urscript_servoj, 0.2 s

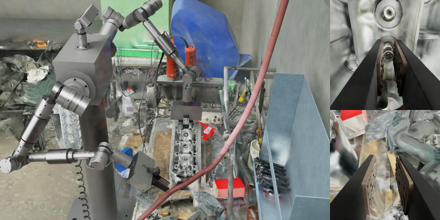R joints 61 -105 -69 -132 32 54 -10, 372 -437 157, 78 2 -62, 0 -100 -2, 19. L joints -53 107 70 -82 -28 -46 -113, 430 -3 114, 0 0 -100, -100 -4 0, 9. Camera 487 -1560 1301, -9 82 -56, 99 10 0
servoj([1.0564, -1.8261, -1.1999, -2.3106, 0.5614, 0.9344, -0.1707]) # right
rq_move(192) # right
servoj([-0.9266, 1.8730, 1.2237, -1.4309, -0.4959, -0.8016, -1.9767]) # left
rq_move(224) # left

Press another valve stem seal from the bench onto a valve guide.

rq_move(191) # right
servoj([-0.9242, 1.8719, 1.2215, -1.4361, -0.4987, -0.7876, -1.9758]) # left
rq_move(234) # left
